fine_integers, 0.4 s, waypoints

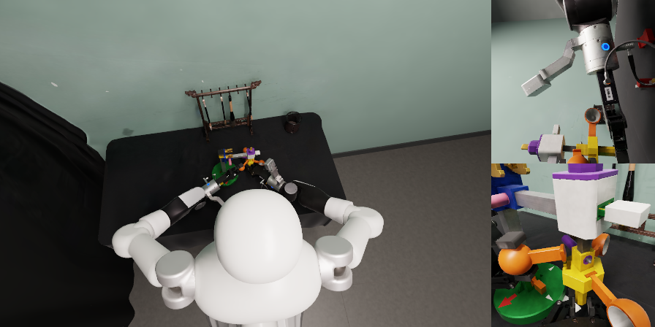R 519 -29 83, 72 68 -15, 68 -73 -7, 14. L 476 17 149, 49 -87 8, 7 -6 -100, 31. Camera -40 21 1267, 43 -2 -90, -10 -99 -2
51888,-2950,8296,-19291,-6897,-16119,1446,47620,1671,14858,-4540,18434,-19824,3135

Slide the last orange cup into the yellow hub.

51943,-2966,8305,-19060,-7207,-15911,0,47626,1688,14862,-4552,18434,-19821,0
